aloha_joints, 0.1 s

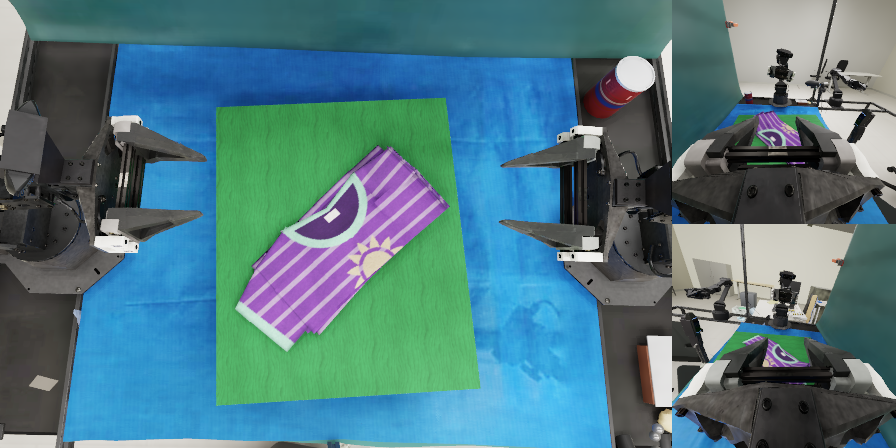R joints 0 -53 67 1 -15 -10, 2 -176 311, 0 100 1, 99 -1 16, 56. L joints 0 -55 69 -1 -15 -1, 3 186 307, 1 -100 1, -100 -1 3, 56. Camera -157 33 816, 23 -2 -97, 2 -100 2
[0.007, -0.967, 1.208, -0.015, -0.254, -0.014, 1.00, 0.003, -0.919, 1.171, 0.021, -0.259, -0.183, 1.00]

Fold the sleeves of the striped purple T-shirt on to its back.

[-0.004, -0.949, 1.194, -0.031, -0.228, -0.022, 0.53, -0.003, -0.900, 1.153, 0.000, -0.238, -0.178, 0.50]
